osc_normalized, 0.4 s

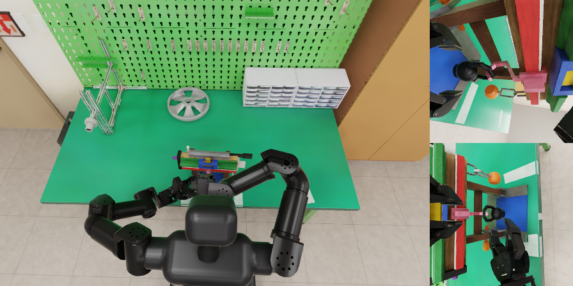R 384 34 279, 58 -3 -81, 4 100 0, 27. L 428 74 112, 54 -80 -25, -83 -56 2, 68. Camera -151 -29 1428, 54 2 -84, 4 -100 0

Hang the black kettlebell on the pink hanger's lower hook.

[0.000, 0.000, 0.000, 0.000, 0.000, 0.000, 0.49, -0.065, 0.098, 0.029, 0.000, 0.000, 0.000, -0.25]
